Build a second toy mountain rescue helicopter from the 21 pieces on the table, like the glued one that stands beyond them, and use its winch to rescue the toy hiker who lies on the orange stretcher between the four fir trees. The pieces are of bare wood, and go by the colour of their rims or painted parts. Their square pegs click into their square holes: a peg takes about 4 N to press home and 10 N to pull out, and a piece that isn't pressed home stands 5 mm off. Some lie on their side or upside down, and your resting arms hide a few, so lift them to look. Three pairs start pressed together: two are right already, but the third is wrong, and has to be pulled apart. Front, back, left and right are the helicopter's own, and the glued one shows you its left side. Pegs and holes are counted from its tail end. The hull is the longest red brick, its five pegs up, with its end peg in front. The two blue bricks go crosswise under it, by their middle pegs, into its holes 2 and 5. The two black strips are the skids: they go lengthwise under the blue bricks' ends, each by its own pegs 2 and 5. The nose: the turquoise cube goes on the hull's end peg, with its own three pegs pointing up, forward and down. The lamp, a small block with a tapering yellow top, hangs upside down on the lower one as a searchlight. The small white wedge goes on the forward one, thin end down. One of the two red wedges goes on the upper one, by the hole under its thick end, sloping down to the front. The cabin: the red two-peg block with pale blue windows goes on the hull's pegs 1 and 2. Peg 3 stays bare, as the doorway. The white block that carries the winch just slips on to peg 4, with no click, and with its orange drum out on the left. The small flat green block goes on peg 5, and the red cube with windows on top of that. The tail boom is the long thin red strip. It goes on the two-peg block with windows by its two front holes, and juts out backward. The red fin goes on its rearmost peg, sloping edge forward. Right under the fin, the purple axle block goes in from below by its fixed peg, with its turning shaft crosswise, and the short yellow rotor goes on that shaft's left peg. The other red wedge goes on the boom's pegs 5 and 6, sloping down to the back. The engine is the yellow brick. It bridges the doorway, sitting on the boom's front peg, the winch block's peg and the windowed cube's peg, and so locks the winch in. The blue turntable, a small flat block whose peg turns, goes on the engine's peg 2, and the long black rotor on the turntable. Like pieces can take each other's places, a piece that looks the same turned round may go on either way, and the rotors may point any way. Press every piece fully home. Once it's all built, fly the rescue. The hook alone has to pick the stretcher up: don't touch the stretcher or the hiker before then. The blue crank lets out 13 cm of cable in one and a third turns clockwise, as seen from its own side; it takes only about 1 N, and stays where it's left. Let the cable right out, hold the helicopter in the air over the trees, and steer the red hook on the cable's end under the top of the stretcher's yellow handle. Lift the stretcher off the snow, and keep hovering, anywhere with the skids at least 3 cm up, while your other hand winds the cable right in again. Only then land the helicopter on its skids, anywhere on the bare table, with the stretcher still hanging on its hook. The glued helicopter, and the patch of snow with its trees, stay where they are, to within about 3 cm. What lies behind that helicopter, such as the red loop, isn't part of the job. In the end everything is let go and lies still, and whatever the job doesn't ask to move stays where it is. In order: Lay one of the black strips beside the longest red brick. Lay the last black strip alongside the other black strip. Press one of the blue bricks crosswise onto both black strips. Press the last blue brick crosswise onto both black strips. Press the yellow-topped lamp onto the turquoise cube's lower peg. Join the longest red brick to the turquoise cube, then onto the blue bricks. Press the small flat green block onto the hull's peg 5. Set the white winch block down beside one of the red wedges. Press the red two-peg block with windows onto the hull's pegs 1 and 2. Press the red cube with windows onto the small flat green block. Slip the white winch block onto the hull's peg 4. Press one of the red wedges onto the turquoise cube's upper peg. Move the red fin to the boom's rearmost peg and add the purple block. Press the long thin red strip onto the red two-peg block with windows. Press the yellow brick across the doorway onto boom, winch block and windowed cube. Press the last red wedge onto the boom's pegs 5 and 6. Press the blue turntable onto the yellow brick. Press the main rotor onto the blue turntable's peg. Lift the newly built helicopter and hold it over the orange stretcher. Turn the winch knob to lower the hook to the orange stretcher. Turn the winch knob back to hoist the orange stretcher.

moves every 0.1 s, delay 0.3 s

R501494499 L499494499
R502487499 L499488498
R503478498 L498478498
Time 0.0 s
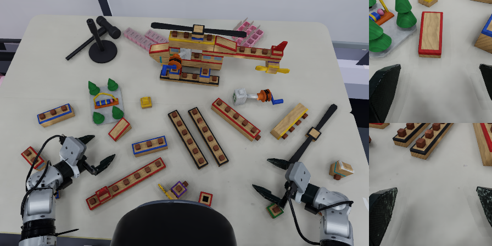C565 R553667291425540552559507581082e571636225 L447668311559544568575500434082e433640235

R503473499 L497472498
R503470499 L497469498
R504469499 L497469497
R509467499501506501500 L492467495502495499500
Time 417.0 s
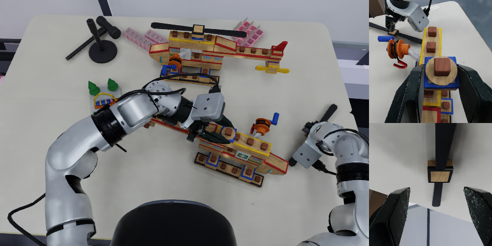C565 R596664316534587536427501568055e577615256 L529627301584547473468502405031e455606283

L509496500501503499490
L510496500502503499490
L509495500502503499490
L508494500502503499490
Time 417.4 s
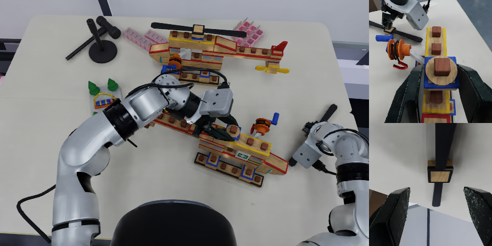C565 R596664316534587536427501568055e577615256 L531629303581550469466498406031e461605285

L507491499501503498490
L506490499501502498490
L506489498502502497490
L506489498502502497490
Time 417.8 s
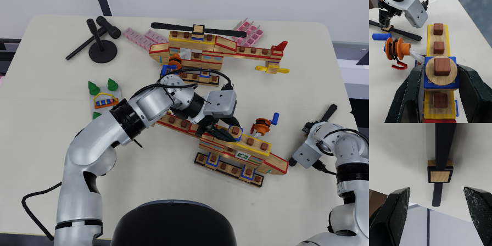C565 R596664316534587536427501568055e577615256 L533631303580551468464498407031e463606285

L506489498502502497490
L505489498502501498490
L504491499
L503493498
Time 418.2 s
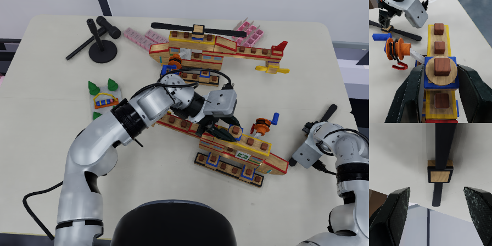C565 R596664316534587536427501568055e577615256 L533631303580551467463498407031e464606285

L502496499
L501497499
L501498500
hold
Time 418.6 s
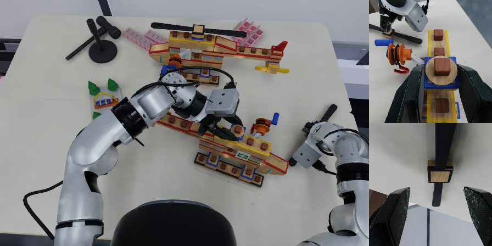C565 R596664316534587536427501568055e577615256 L534629303580551468463500407031e464605285

hold
hold
hold
L500504499
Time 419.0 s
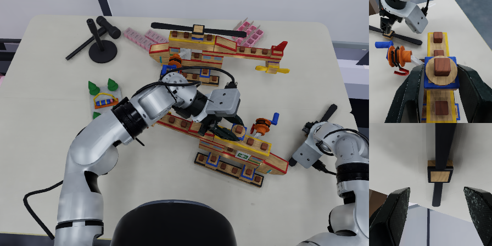C565 R596664316534587536427501568055e577615256 L534628303580550468462500407031e464605285

L500506499500499500490
L500508499
L499508499
L499507500
L499506500
L499507500
L499507500
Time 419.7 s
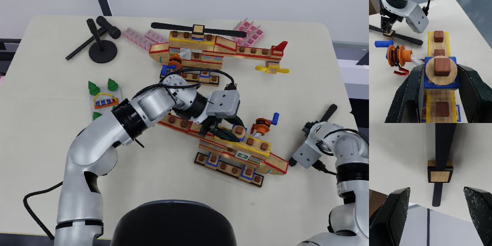C565 R596664316534587536427501568055e577615256 L534629303581550468463500407031e464606285

L499508500
L498507500
L498508501
L498508501
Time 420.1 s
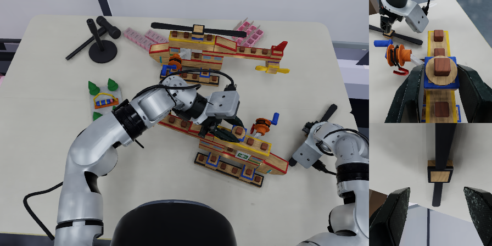C565 R596664316534587536427501568055e577615256 L535630302581550468463500407031e464606285

L497508501500499502490
L497507500
L498506501
L498506500
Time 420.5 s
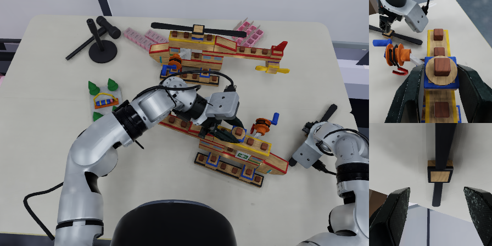C565 R596664316534587536427501568055e577615256 L535630302581549468463500407031e464607285

L498506501
L498506500
L498505501
L498505501
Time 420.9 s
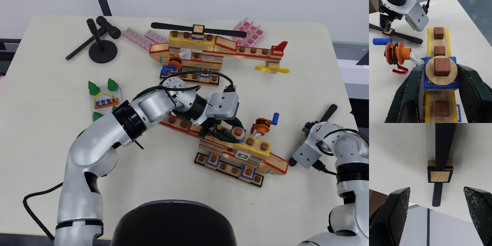C565 R596664316534587536427501568055e577615256 L534631302581550468464500407031e463607285

L498504501
L498502501
L498501501
hold
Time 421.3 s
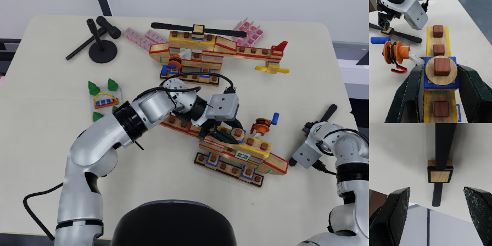C565 R596664316534587536427501568055e577615256 L534632302581550468463500407031e463607285

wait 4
L499506501500500502490
L498512501500499503490
L497516502500499504490
L495519502499498506490
L494518502497498506490
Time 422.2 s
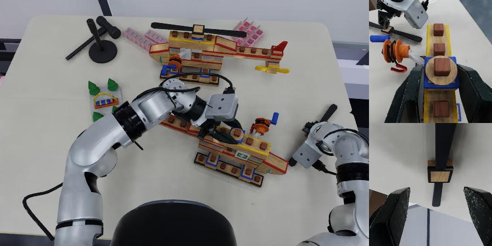C565 R596664316534587536427501568055e577615256 L534632302580551468463500407031e463607285

L494517503496498507490
L495516502499498507490
L495516502502498507490
L494516502501498504490
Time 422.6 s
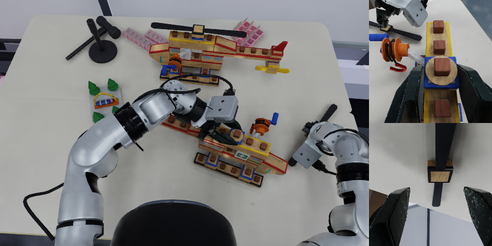C565 R596664316534587536427501568055e577615256 L534634302580551468463500407031e463608285

L494515502499497502490
L495515502498497503490
L495516502497497506490
L497509501497498504490
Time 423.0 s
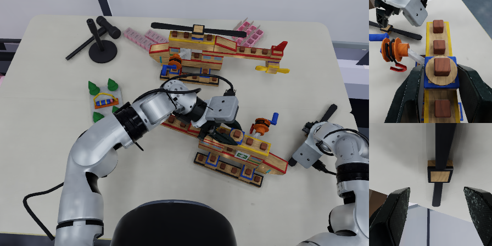C565 R596664316534587536427501568055e577615256 L534634302580551468462502407031e463608285

L500501501498499501490
L501498500499499499490
L501496500499500499490
L501497499
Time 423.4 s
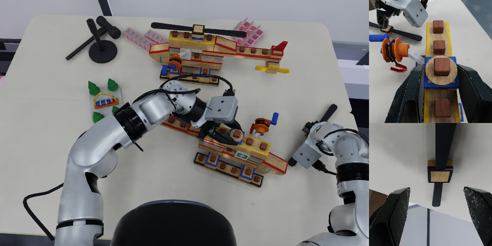C565 R596664316534587536427501568055e577615256 L534634302580551469463501407031e463608285

L501497499
L502497500
L501497500
L501497500
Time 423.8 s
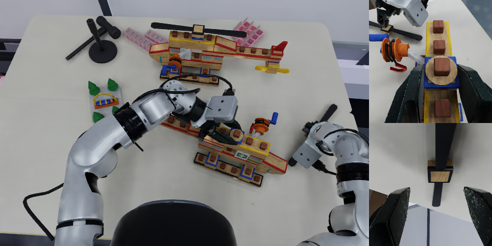C565 R596664316534587536427501568055e577615256 L534634302580551469463501407031e463608285

L502497500
L501498500
L501498500
L501498499
L501498499
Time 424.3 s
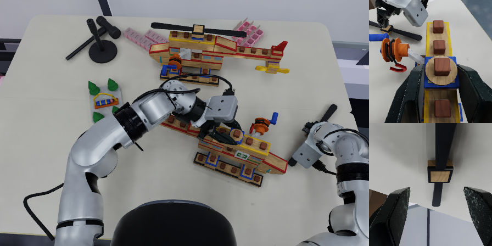C565 R596664316534587536427501568055e577615256 L534634302580551468463501407031e463608285

L501498499
L501498500
L501498500
hold
L501498499
L501498499
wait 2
R501506504
R502512508
R505515508
R507515504
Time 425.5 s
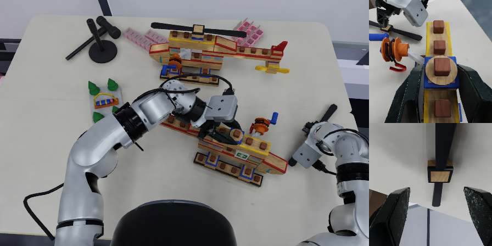C565 R596664316534587536426501568055e577615257 L534634302580551468463500407031e463608285

R506511501
R505509501
R504508502
R504509503
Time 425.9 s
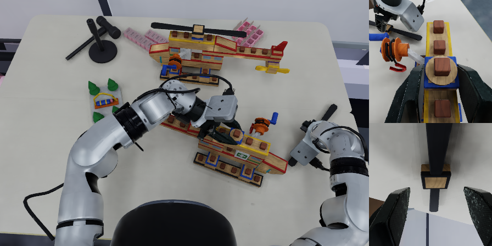C565 R597668319534587536427500568055e574617260 L534634302580551468464500407031e463608285

R503507501
R503507501
R503507501
R503506501
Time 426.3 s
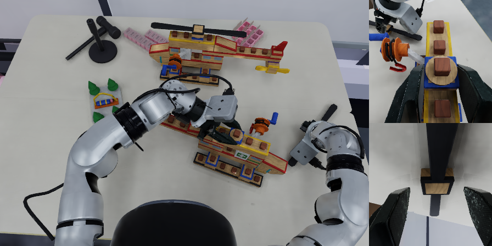C565 R598671320534587536427500568055e573618262 L534634302580551468464500407031e463608285

R503505500
R502504500
R501503500
hold
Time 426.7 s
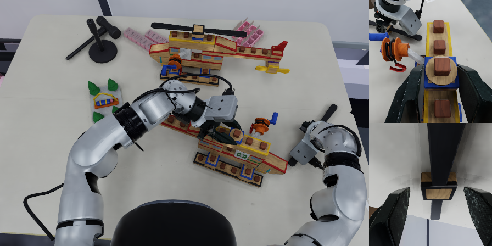C565 R599673321534587536427500568055e571618264 L534634302580551469464500407031e463608285

R500501500500499500460
R499500501500499500460
R500500500500500499460
R500501500499500499469
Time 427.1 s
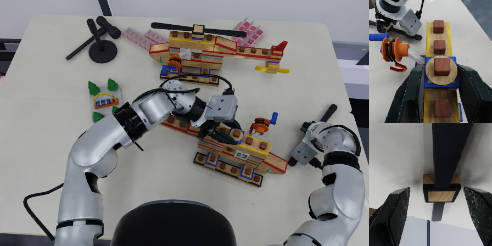C565 R599673321534587536427500568049e571618265 L534633303580551469464500407031e463608285

R500500500500500500469
R500501500500500500469
hold
hold
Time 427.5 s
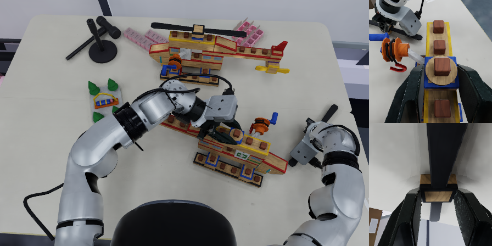C565 R599673321534587536427501568031e571618265 L534633303580551469464500407031e463608285

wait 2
R500494499 L500500500500500499519
R500488499 L500500500500500500519
R497476499 L499494501500500500517
R494468500 L493499502498498504500
